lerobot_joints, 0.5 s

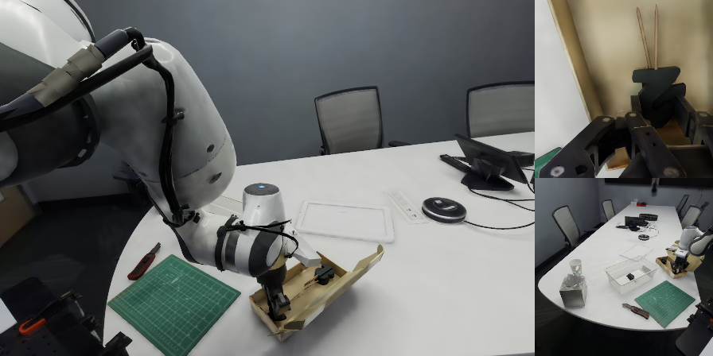R joints -54 56 22 -111 -54 156 -138, 493 -244 25, 0 0 -100, -54 -84 0, 37. Camera 125 -531 631, 72 52 -46, 55 -83 -9
{"j1.pos": -54.2, "j2.pos": 55.8, "j3.pos": 22.2, "j4.pos": -111.2, "j5.pos": -54.3, "j6.pos": 155.8, "j7.pos": -137.9, "grip.pos": 42}

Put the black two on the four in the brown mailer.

{"j1.pos": -54.2, "j2.pos": 55.8, "j3.pos": 22.2, "j4.pos": -111.2, "j5.pos": -54.4, "j6.pos": 155.9, "j7.pos": -137.7, "grip.pos": 60}
